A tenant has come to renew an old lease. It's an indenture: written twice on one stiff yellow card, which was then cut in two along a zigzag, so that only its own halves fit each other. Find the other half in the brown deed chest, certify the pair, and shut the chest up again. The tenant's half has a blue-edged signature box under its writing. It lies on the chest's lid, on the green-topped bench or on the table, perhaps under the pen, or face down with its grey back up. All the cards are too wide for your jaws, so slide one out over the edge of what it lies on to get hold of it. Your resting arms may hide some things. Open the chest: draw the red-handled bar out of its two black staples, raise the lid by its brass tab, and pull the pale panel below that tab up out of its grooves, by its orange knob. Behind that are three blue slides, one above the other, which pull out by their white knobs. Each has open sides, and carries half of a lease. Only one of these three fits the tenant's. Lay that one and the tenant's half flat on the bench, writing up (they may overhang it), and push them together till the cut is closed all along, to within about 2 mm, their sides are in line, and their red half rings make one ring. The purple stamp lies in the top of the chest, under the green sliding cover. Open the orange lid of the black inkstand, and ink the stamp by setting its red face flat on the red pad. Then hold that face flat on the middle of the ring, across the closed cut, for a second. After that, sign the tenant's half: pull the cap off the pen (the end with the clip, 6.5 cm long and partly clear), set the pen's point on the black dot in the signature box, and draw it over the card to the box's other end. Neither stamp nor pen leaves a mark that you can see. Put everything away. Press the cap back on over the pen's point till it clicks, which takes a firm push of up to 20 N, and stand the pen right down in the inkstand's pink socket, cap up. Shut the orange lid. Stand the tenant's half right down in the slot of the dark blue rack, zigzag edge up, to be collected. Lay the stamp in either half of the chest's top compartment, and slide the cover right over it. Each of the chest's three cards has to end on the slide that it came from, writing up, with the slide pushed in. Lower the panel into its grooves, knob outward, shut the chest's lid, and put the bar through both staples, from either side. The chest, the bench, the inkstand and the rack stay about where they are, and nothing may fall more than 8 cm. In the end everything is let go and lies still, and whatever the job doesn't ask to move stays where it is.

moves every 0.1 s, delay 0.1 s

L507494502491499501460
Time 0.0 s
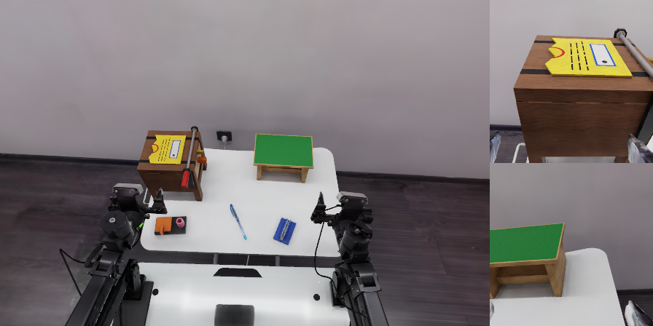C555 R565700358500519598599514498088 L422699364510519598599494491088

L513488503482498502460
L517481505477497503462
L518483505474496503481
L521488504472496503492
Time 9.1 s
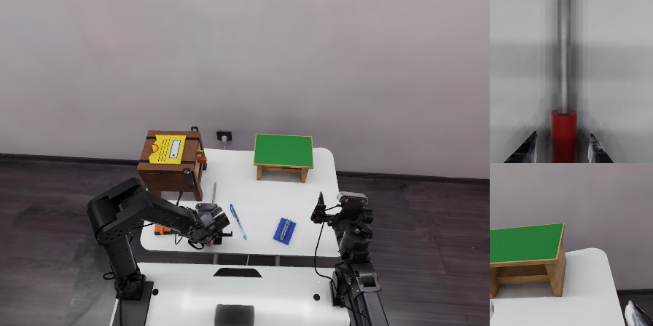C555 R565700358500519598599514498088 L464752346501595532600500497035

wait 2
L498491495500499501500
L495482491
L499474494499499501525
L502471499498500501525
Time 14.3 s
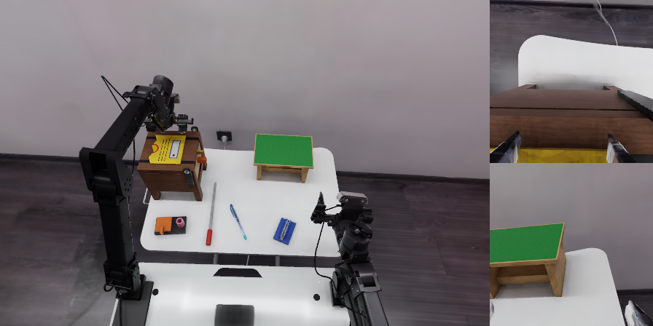C555 R565700358500519598599514498088 L434700420501594534600499498060

L499503500
L499503500
L499503499
L499504499
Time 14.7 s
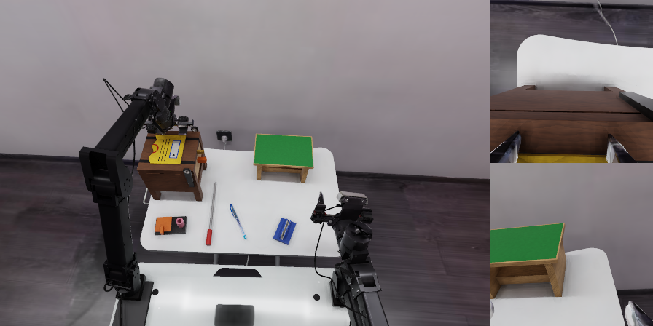C555 R565700358500519598599514498088 L434701420502594534600499498060

L499505499
L499507499
L500500500
L500500500500500500500
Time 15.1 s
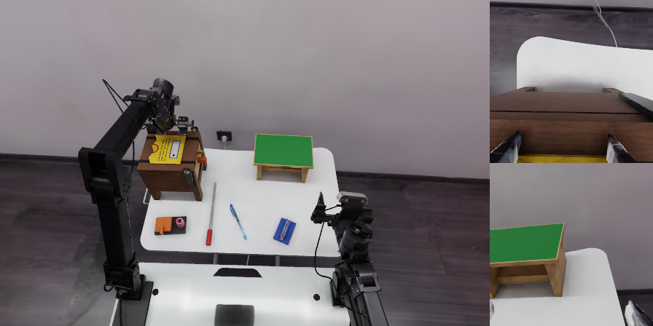C555 R565700358500519598599514498088 L434701420502593536600499498060

hold
L500502498
L500501498
L499501498
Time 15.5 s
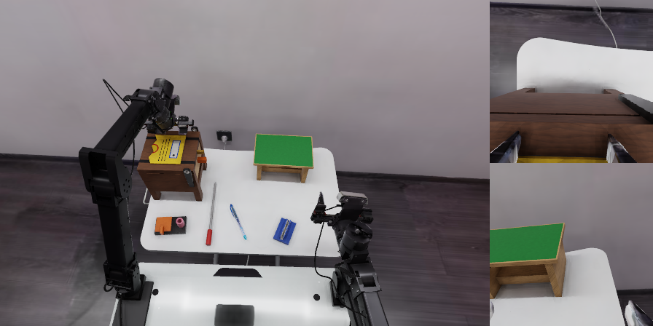C555 R565700358500519598599514498088 L434701421502593536600499498060

L499502490498500500500
L498503481
L498504472
L499504469
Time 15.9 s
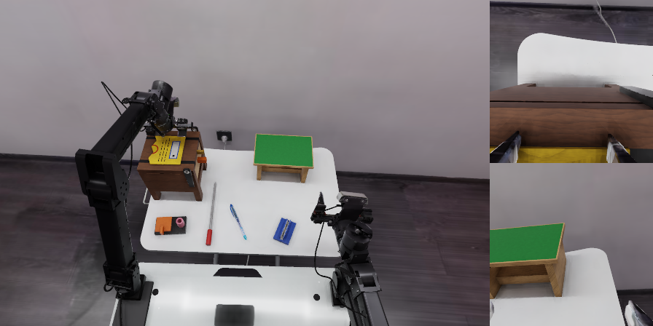C555 R565700358500519598599514498088 L433701417502593536600499497060

L500505467496500501500
L499506466496499501500
L499507476496499500500
L499506487496499500500
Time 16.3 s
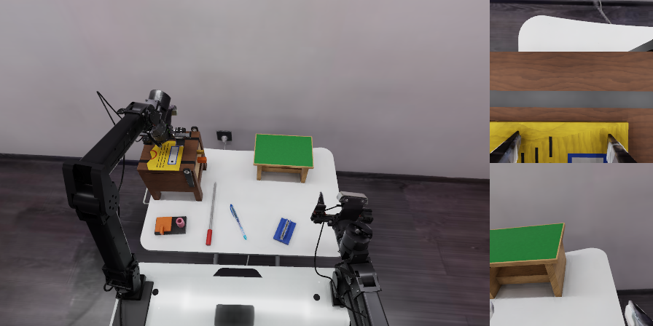C555 R565700358500519598599514498088 L433700407501593537600500496060

L499499498496499500500
L499492502496499500500
L499482502
L499475500
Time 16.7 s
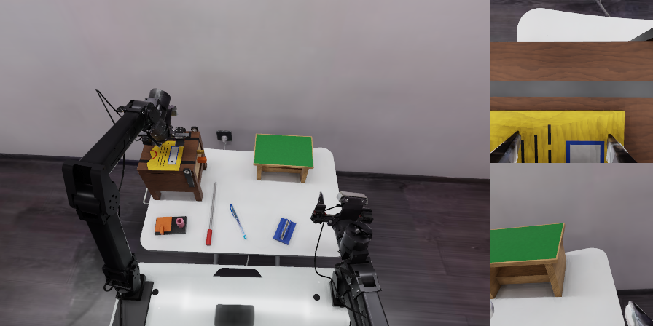C555 R565700358500519598599514498088 L434698407502594534600500496060

L499484498
L499497498
L498504498
L499502499
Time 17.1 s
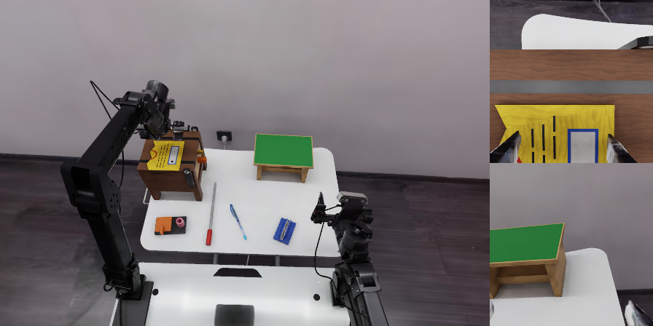C555 R565700358500519598599514498088 L433693407502594534600500496060

L499502499
L499502499
hold
hold
hold
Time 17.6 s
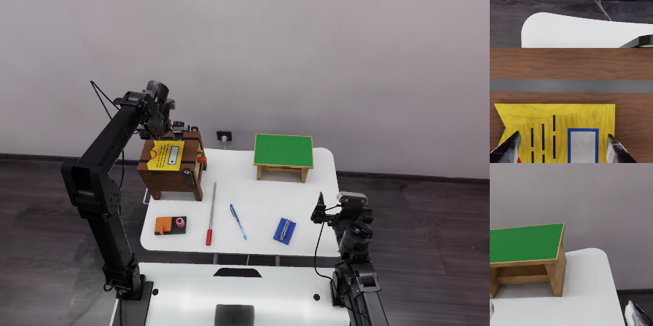C555 R565700358500519598599514498088 L433693407502594534600499497060

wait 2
L501488496504493493528
L503476491508487486528
L503466485512479479517
L502464482514474476500
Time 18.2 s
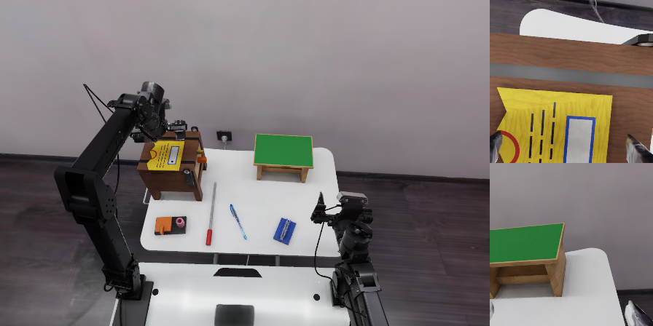C555 R565700358500519598599514498088 L433689403507592538599490508086

L501474479513472474500
L501481480513471474500
L499491481514470475500
L495498482515468476500
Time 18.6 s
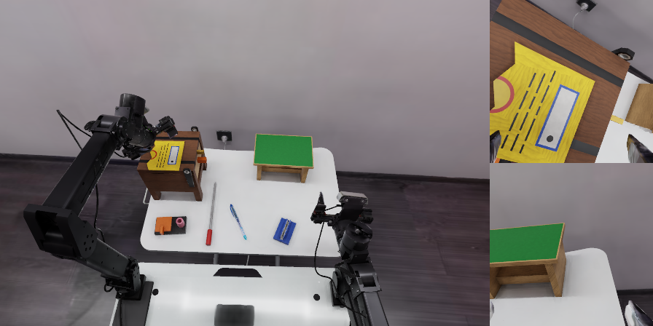C555 R565700358500519598599514498088 L432681394516582555583459537087

L496507483515469476500
L497513484515470476500
L499522484515472476500
L498527484515472476500
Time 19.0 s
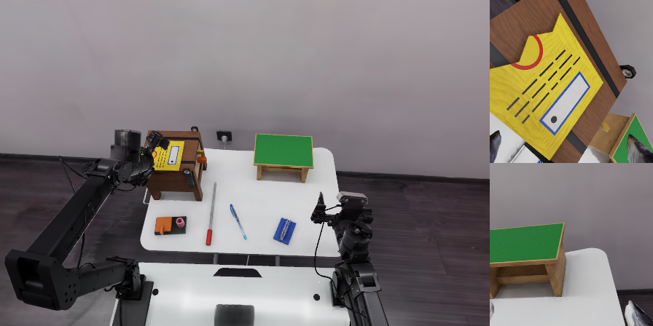C555 R565700358500519598599514498088 L431688384514569571549433555087

L498530486515474478500
L497530488514476479500
L497523494512481483500
L498515499510486487500
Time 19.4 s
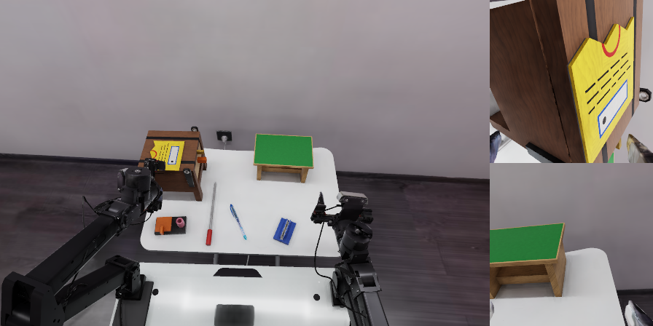C555 R565700358500519598599514498088 L430703376506557582514418556087

L502505511508493491500
L505501520505498494500
L504498527503500497500
L501497531502499500500
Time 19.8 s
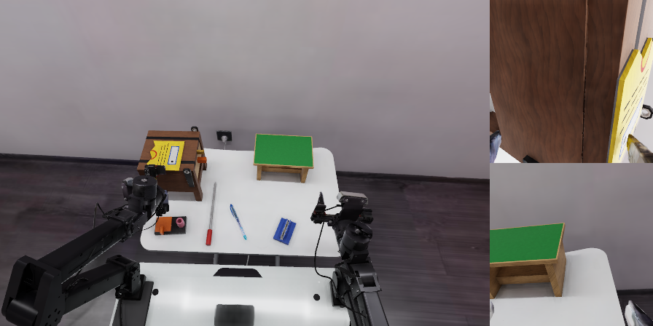C555 R565700358500519598599514498088 L430709379504553585501415553087

L500494522503499500500
L501494511503500500500
L501494504503501500500
L501494503
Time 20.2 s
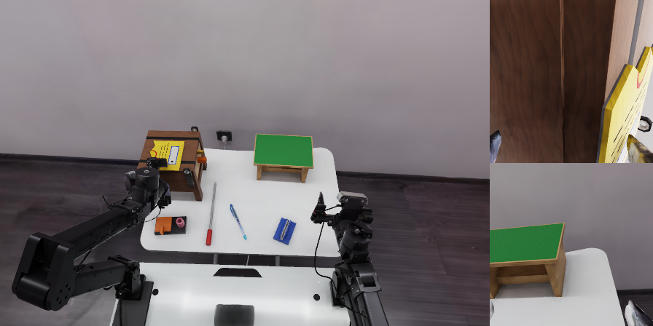C555 R565700358500519598599514498088 L430709385503553585500415553087

L501494503
L502495503
L501496502
L500497502
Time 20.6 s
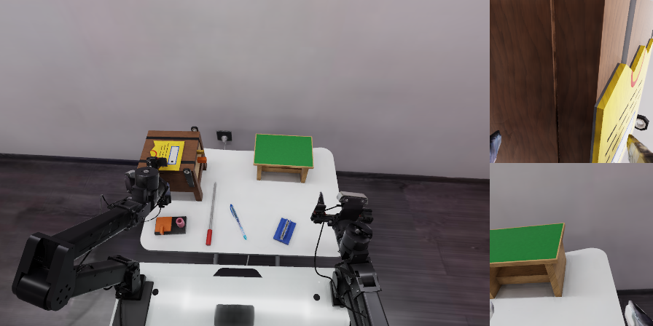C555 R565700358500519598599514498088 L430708386503552585500415552087

L500498501
hold
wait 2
L500506499499500500500
L500512497498500501500
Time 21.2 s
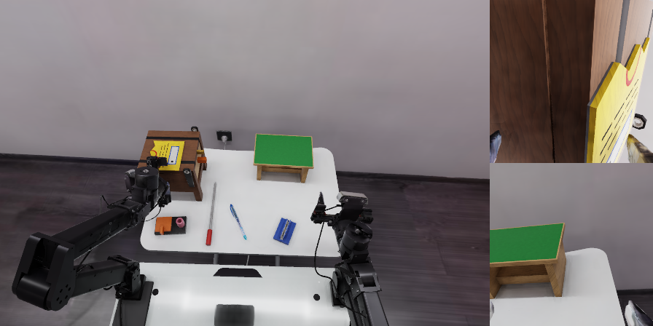C555 R565700358500519598599514498088 L431708386503551586501414551087

L500517496497501501500
L499519495496500501500
L500514495496500501500
L499513494495500501500
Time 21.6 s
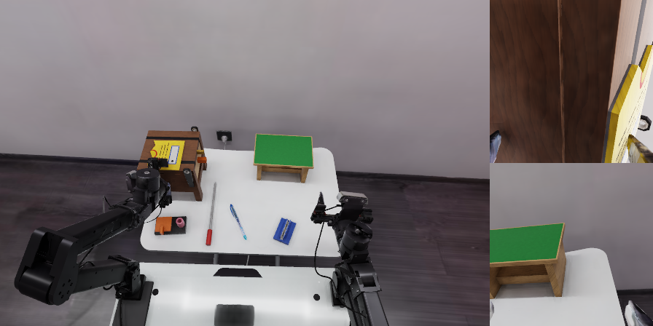C555 R565700358500519598599514498088 L431710386503551586501414551088

L498514485495500501500
L498514476495500501500
L498514471494500501500
L497514471494500501500
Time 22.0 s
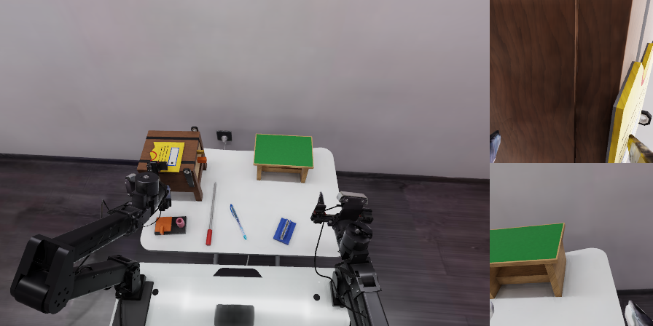C555 R565700358500519598599514498088 L431710382504550586501413550088

L497514480494499502500
L497514488495499502500
L497507495496499501500
L498500498497499500500
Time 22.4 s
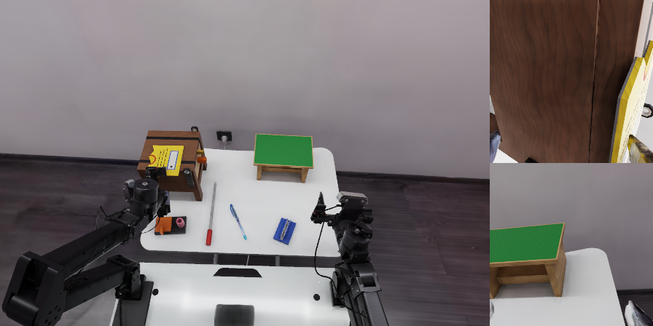C555 R565700358500519598599514498088 L431710378504550586501414550088

L499495500498499500500
L499491503
L499494502
hold
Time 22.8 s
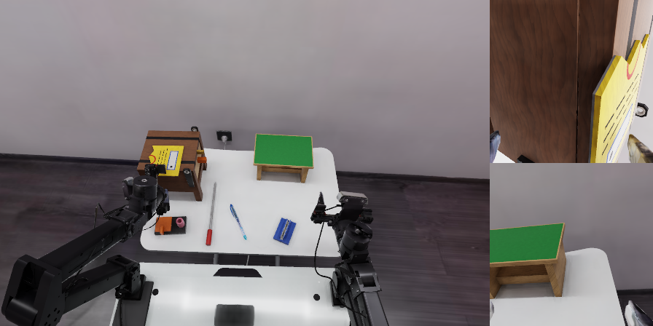C555 R565700358500519598599514498088 L431707379504551586501414551088

L499504498
L499503498
L499503498
L500502499
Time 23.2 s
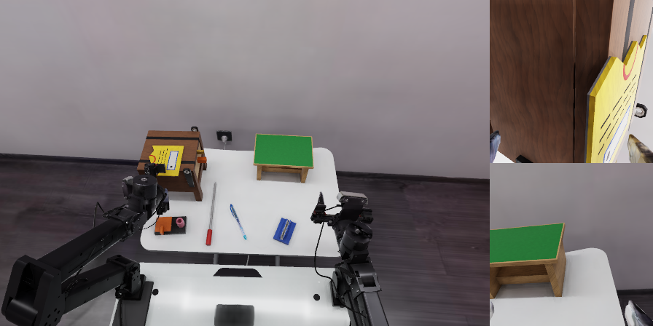C555 R565700358500519598599514498088 L431707379504552586501414552088

hold
hold
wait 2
L497487505506500500500
L494473510511501499500
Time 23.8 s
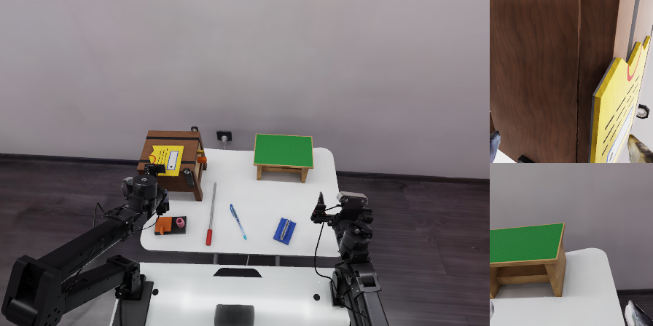C555 R565700358500519598599514498088 L430707379503552586501414552088

L493465513513501499500
L493465512512501500500
L493474503506500501500
L494481495501499502500
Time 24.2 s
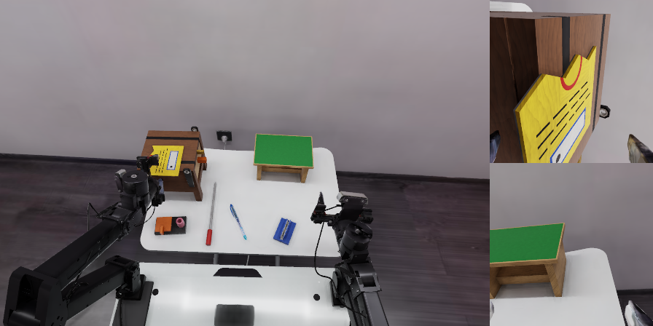C555 R565700358500519598599514498088 L427696382503540592499408540088

L498490494
L499496498500500501500
hold
L501498501
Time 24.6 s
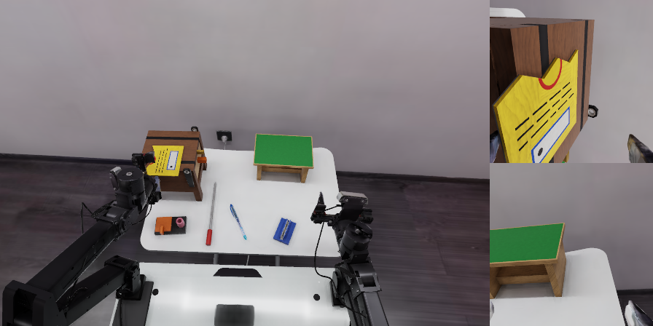C555 R565700358500519598599514498088 L426692381502540592499408540088

L501499500501501500460
L501499500501501501460
L501499500501501501460
L501499500501501501460
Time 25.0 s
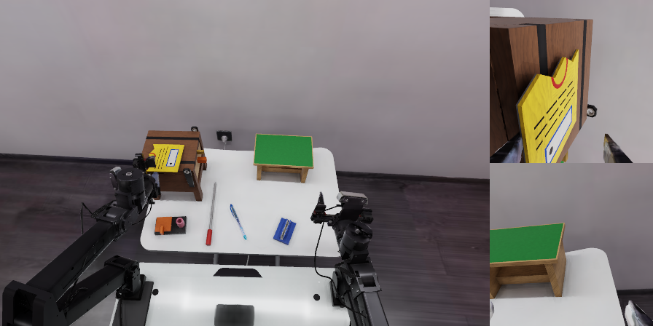C555 R565700358500519598599514498088 L426692381502540592500408540049

L501499501501500500460
L501499501501500500473
L500500500500500500492
hold
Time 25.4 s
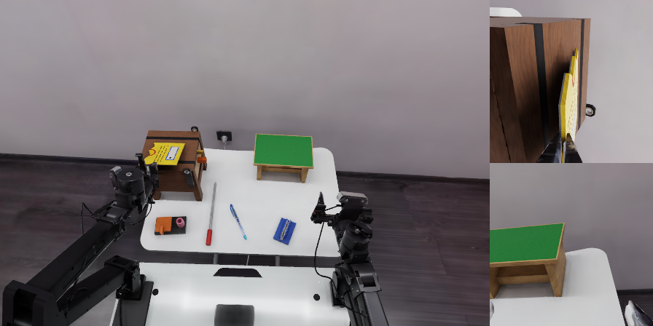C555 R565700358500519598599514498088 L426692382502539592500408539004

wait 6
R501493496491499497500 L500492499
R502486491483498495500 L501482499498499501498
R504485487479498494500 L509478502501498500498
R504493485476499494500 L517478504504498499498
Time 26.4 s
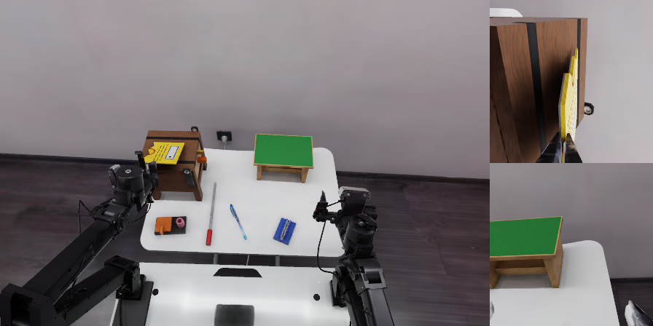C555 R566695356500531595599510497088 L427688381502540592501408540004

R505505483475499494500 L530486507506499498498
R506510481475499494500 L540489509508499497498
R506515481478499495500 L552495511510499497498
R506516482481500497500 L559496512511498496498
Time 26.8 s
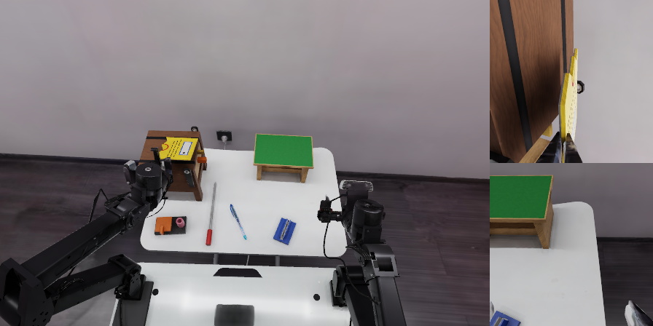C555 R568695350502557582600502496088 L441687383503537593502407536004

R504512488488500498500 L563499512511498496498
R501506494494499499500 L563499512511498495498
R500501498 L562501512510498496498
L562503511510498496498
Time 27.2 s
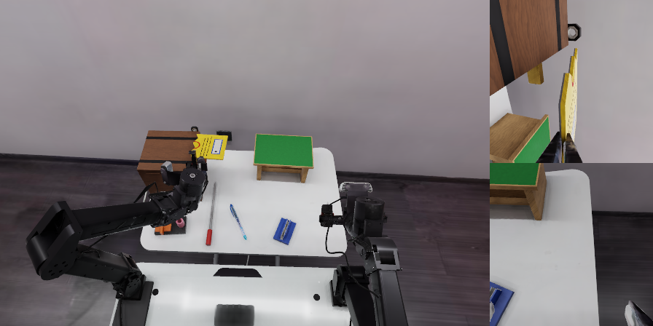C555 R569699347503567574600500496088 L465690386505528596503404528004

L562506511510498496498
L562508510510499496498
L561510510509499496498
L561511509509499497498
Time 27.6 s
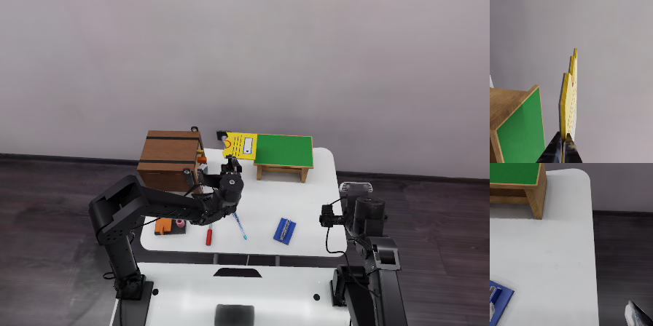C555 R569699346503567574600500496088 L490696390506518598501402518004

L561514509508499497498
L561515509508500497498
L559517509508500498498
L559518508507500498498
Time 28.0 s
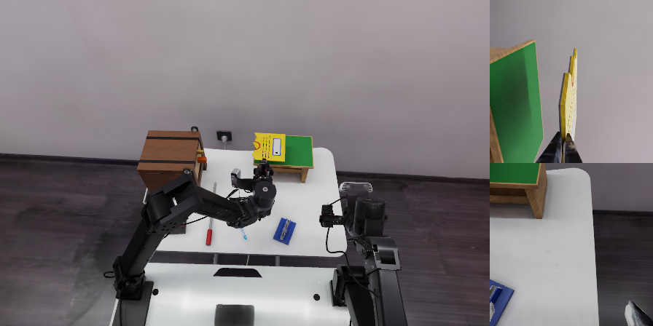C555 R569699346503567574600500496088 L515704393506509599499400509004

L551517506506500499498
L544515505505500499498
L531513504504500499498
L522514502503501499498
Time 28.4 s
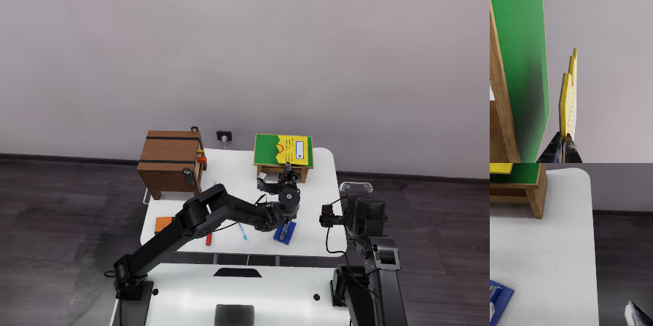C555 R569699346503567574600500496088 L534713396507503600499400503004

L512517501
L506521500
L503512499
L502501499
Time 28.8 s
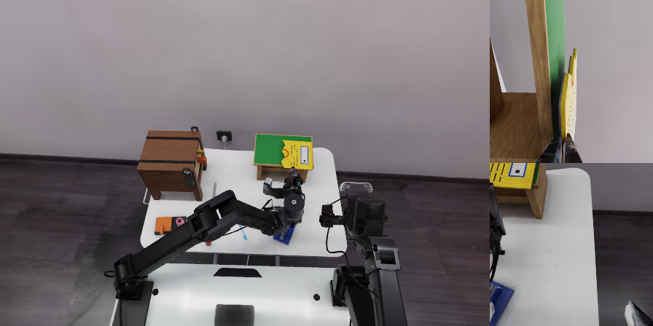C555 R569699346503567574600500496088 L538721396507501600500400501004

L502494500
L501495500
L501496499
L501496499
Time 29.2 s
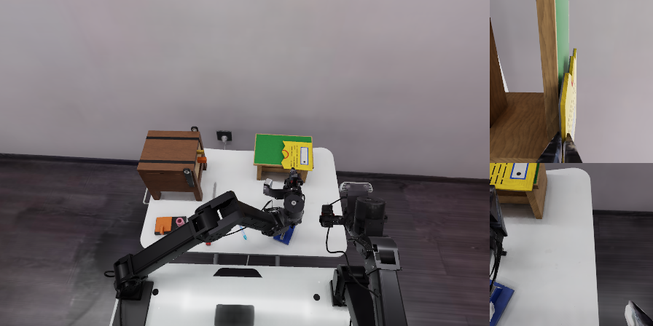C555 R569699346503567574600500496088 L538721396507501600499400501004

L501497500
L500498500
hold
hold
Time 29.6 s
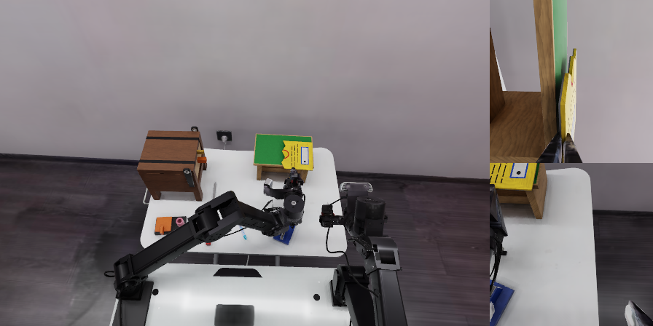C555 R569699346503567574600500496088 L538721396507500600498400501004

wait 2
L499502500499497502498
L497505501499494503498
L499504500499496501498
L501506499500500501498
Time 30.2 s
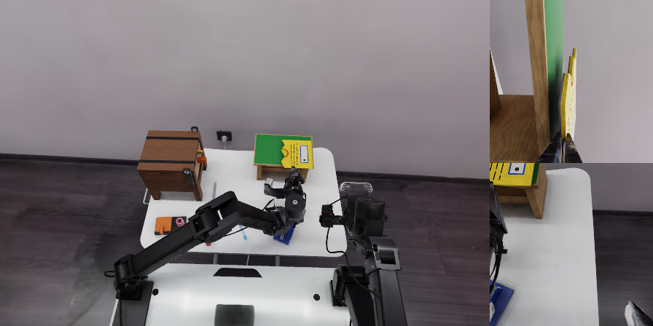C555 R569699346503567574600500496088 L538720396504500600498400500004

L502504499500501500528
L502503500500501500528
L502504500500501500520
L502504500
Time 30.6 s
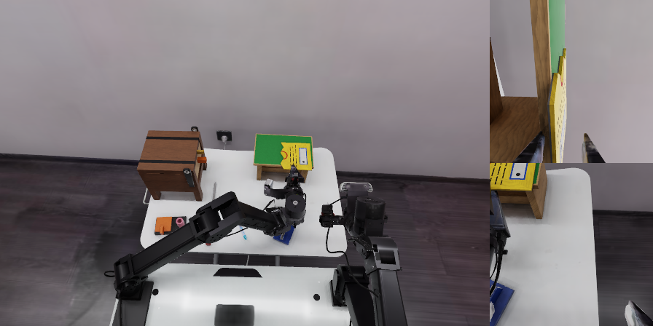C555 R569699346503567574600500496088 L537720396503500600498400500028

L502504499
L501504500
L501504500
L499502489500499500500
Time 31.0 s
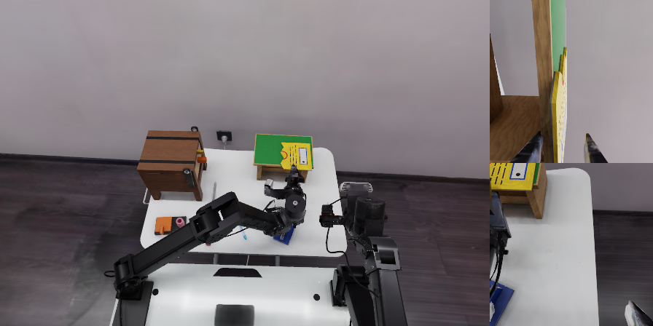C555 R569699346503567574600500496088 L538721396504500600498400500030

L497500479
L496499472
L497494473
L492492486498500509506
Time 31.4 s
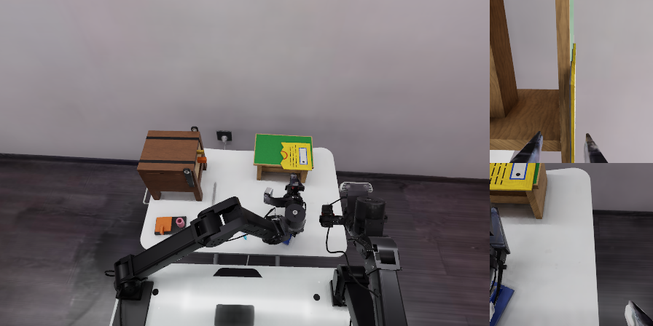C555 R569699346503567574600500496088 L537723388504501600500400501030

L486495497496501522506
L476494503495500533500
L469494504494500539500
L465493504494499542500
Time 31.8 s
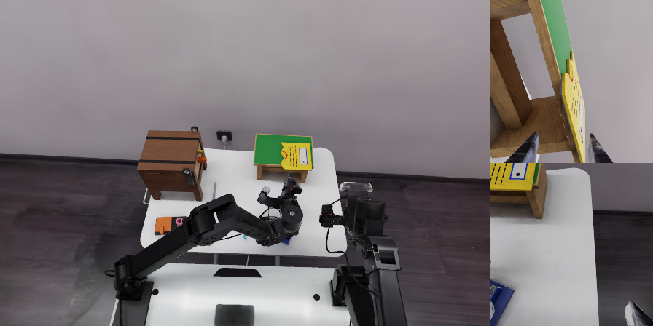C555 R569699346503567574600500496088 L531721386504506600527404505035

L465492503494500542500
L463493503494499543500
L462492503494499543500
L462492502494498544500
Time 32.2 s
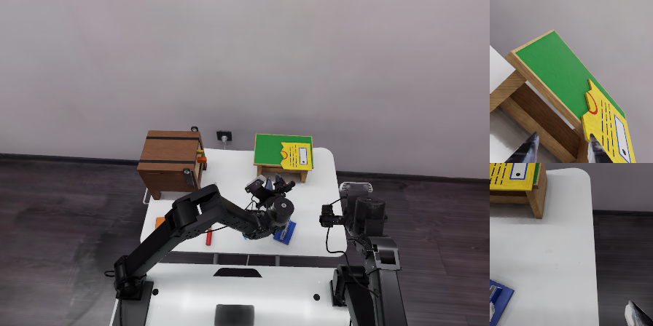C555 R569699346503567574600500496088 L519718388500514599571430510035

L461492502494498544500
L461492502493498544500
L461491502493498544500
L461491502494498543500
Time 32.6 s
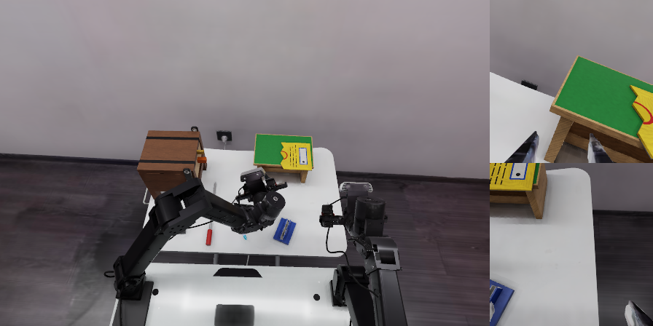C555 R569699346503567574600500496088 L506715389491518598596476513035

L461491502494499543500
L462489503495498542500
L463486503495498540500
L463486502495498540500
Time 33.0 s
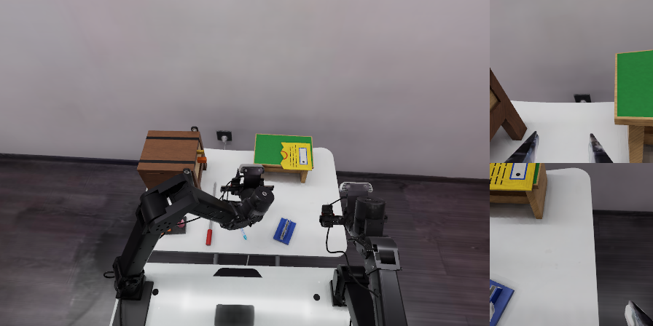C555 R569699346503567574600500496088 L493713390482518597595527513035

L462486502495498541500
L464488502495498542500
L466488502494499541500
L468488502495500539500
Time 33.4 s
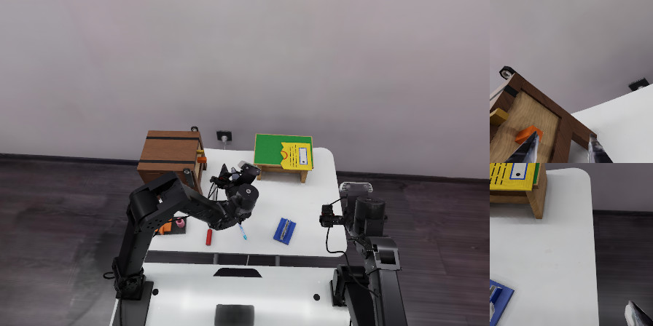C555 R569699346503567574600500496088 L480710391475513596569572509035

L470488503495501538500
L471487503496501537500
L472488503496501536500
L474490501496499531500
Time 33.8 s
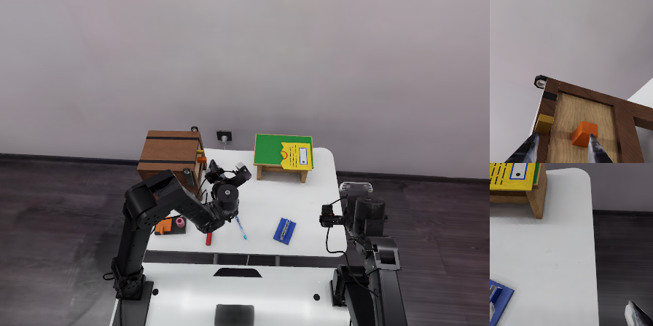C555 R569699346503567574600500496088 L469706392472505596529596504035

L477495500495498527500
L487498500497498516500
L494499500499499507500
hold
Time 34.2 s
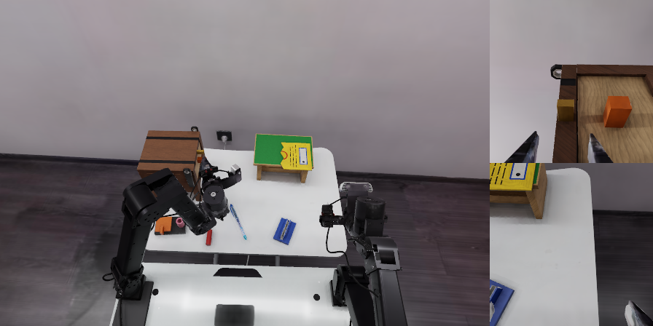C555 R569699346503567574600500496088 L462704392469500595501600500035

hold
hold
hold
L496502511499501500500
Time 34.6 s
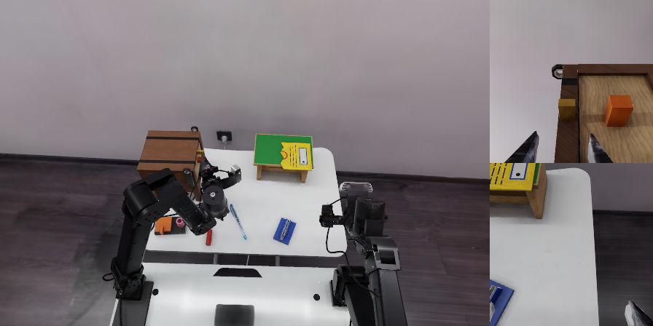C555 R569699346503567574600500496088 L462704392469500595500600500035

L493503523
L490504529
L490503528
L494501516
